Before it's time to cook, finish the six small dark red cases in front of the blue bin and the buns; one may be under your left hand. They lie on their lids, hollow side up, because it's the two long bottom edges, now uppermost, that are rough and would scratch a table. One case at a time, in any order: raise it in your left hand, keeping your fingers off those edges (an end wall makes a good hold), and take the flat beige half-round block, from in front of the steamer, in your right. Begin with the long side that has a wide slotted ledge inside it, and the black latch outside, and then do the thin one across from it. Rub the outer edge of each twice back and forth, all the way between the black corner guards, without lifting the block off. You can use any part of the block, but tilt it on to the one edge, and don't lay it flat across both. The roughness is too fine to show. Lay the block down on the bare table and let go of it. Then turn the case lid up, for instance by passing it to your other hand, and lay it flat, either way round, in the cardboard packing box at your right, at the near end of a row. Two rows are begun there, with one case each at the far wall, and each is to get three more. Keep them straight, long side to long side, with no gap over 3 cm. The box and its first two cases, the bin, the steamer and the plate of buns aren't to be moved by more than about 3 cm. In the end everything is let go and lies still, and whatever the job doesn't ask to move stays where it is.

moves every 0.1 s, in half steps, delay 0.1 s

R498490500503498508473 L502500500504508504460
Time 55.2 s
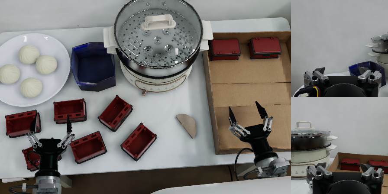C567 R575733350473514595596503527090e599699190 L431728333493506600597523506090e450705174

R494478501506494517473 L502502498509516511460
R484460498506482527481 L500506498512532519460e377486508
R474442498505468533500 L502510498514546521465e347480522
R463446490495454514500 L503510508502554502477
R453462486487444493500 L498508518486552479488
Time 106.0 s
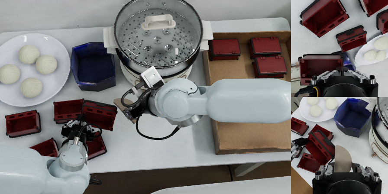C567 R486729341455587522571520567045e606638310 L453737336494569572402482509003e386634278

R518482504515486489490e493446505 L533512489455470464499
R516476503515482491490 L535512489453468463499
R516474502513480493490 L535510491453468463499
R519468510512482497490 L537506491453468463499
R521466514510480499490e517440486 L535508487451466465499
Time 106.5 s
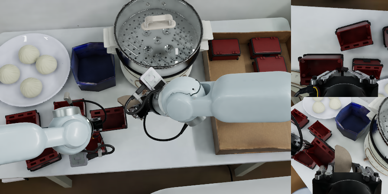C567 R489725341458587524561508579045e607628309 L461741331506594533403513480003e384633276

R516470518510476499490e511432485 L540508486451466465499e500528500
R513470527514472499490 L542506486451468463499e502536502
R510484521512464501490 L542504484451466463499
R508494517510458501490e503458490 L539504488451466465499
R511504509506452501490e495454493 L544500486451468465499
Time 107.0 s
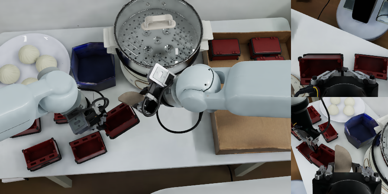C567 R491721342451585518537502593045e609619306 L470742327531595498419525447003e384639276

R512508505506446503490 L543498488449466465499
R516510496499442506490 L543496490449466465499
R523510486493440509490 L543496492449468465499e516558505
R527502492491446513490 L541494494453470465499e514560501
R529502493487450515490 L541492496455470468499
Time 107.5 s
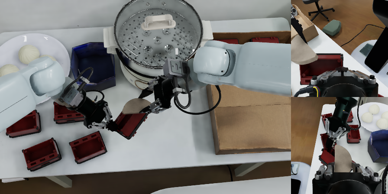C567 R494722336442581487484505599045e608615306 L482740324563572472447515417003e388648279

R516520498489470509490 L524498496470480481499
R501538506496488504490 L514504497487490491499
R494526495498494502490e491528511 L510500499494496495499
R498510498e500518504 L506500499
R496498502 L504500498
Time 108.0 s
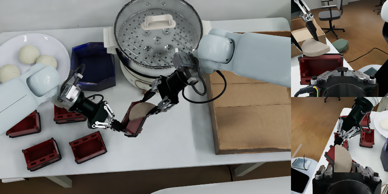C567 R497726334442576470464509593045e604620310 L486740323575558469459505409003e390655279

R500498504 L504500496
L504500496
L504500496
L504500496
hold
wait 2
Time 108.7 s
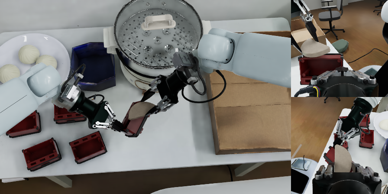C567 R497726335442576470464509593045e605621310 L486740323575558469459505409003e390655279

hold
R500504500
R498508502
R498510502
R496510502
R496510500
R496510500
R496510500
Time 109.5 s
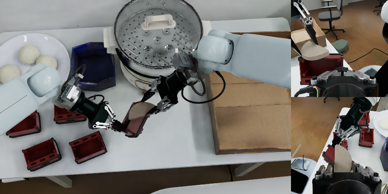C567 R497728335442576471465509593045e604622310 L486740323575558469459504409003e390655279

R500500500
R500500500
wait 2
R507500515
R511502527
R505502513
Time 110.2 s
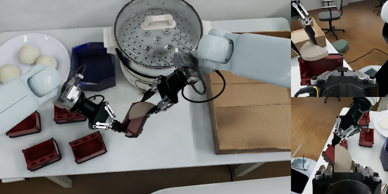C567 R497728336442575469463509593045e604622310 L486740323576558469459505409003e390655279

R495506493 L496502498
R487506469 L496502496
R479502450
R474500433 L502498502
R474500431e513510493 L502498504
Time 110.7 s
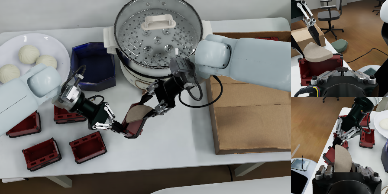C567 R493728330441576472465508593045e604622310 L486740322575558468459504409003e390655279

R474502431e513514495 L502498504
R472502431 L502498504
R478502438
R481500444
R484502456
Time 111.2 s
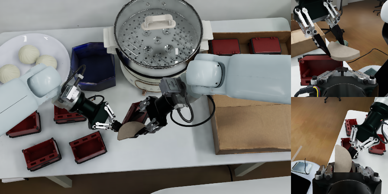C567 R488729318442576472465508593045e606623309 L486740322575558469459504409003e390655279

R487502463
R496502484
R504504498
R514504523
R520506542
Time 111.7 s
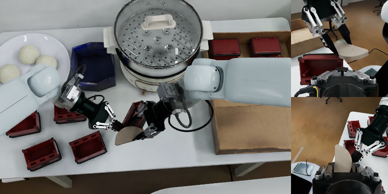C567 R488728317441575470464509593045e606624309 L487740323576558469459505409003e390655279

R529506559e506516499 L496502496
R530506563e506518499 L497504494
R530504567 L497502494
R528504567 L498502496
R525504559 L498502496
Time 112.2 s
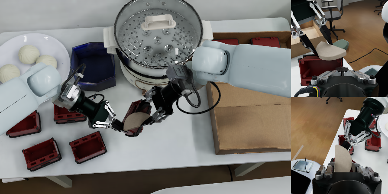C567 R494728329442575469463509593045e607626309 L486739323576558469459505409003e390655279

R519504550 L498502496
R515504538 L500502496
R511504531
R500502504
R493502491
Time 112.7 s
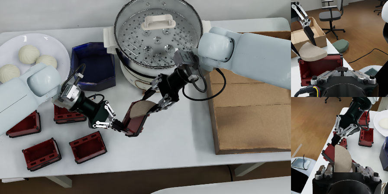C567 R497728337442575469463509593045e606626310 L486740323576558469459505409003e390655279

R485502468e513508493
R479500450e517510492
R470498433 L502498504
R471502429 L501498506
R472502431 L501498506
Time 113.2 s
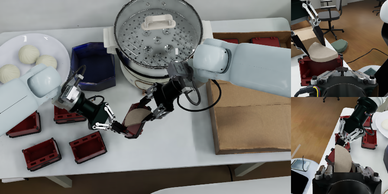C567 R492729328442576472465508594045e608627308 L486740322575558468459504409003e390655279

R474500431 L501498506
R478500438 L500498504
R479500444
R484502456e504514498
R487502463e504516498
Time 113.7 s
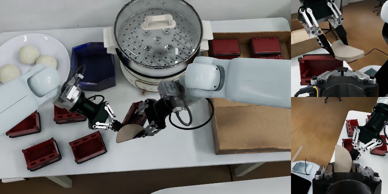C567 R488729317442576472465508593045e608628308 L486740322575558469459504409003e390655279

R498504484
R506506501
R516506526
R524506544
R529508559
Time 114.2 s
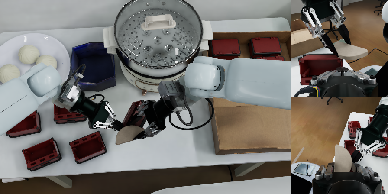C567 R489728319441575470463509593045e609629308 L486739323576558470460505409003e390655279

R528506563 L499502494
R530506567 L499502494
R528504567e498514502 L500502496
R525504559e498516502
R521504552
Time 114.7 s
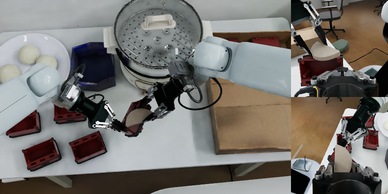C567 R495728333442575470463509593045e608630308 L486740323576558469459505409003e390655279

R516504540
R511504531
R513486511
R520470506
R551462493502500498490
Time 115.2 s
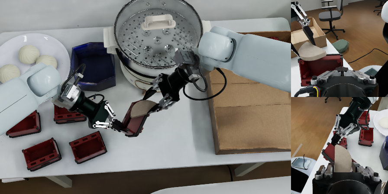C567 R499727337442576470464509593045e609631308 L486740323576558469459505409003e390655279

R578466477504496496490
R601504473507494493490
R607534472507494493490e563512448
R574580477505492490490e531536475
R537610487505492490490
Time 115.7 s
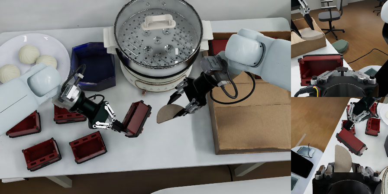C567 R521731333449581472459506591045e619630300 L486740323576558469459505409003e390655279

R507628491505490490490
R497632492505490490490
R493626489503492490490
R491620489503492490490e458570524
R491592491503494494490e468562515
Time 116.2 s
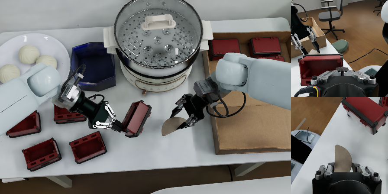C567 R523762333458587473453504588045e613641304 L486740323576558469459505409003e390655279

R487566491
R490544495
R492534497
R494518497
R496506498
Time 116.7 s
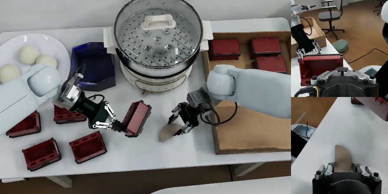C567 R521772332459587473453505588045e609649306 L486740323576558469459505409003e390655279

R496502498
hold
hold
hold
hold
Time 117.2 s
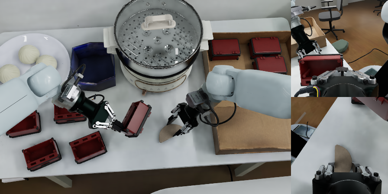C567 R521773332459587473453505588045e608649307 L486740323576558469459505409003e390655279

hold
R500500500500498500519
R500498500500498500519
R504478500500500500517 L502494500511500495499
R508456501500500500505 L502488500523498490499
R506412503497502508500 L504472498540494484499
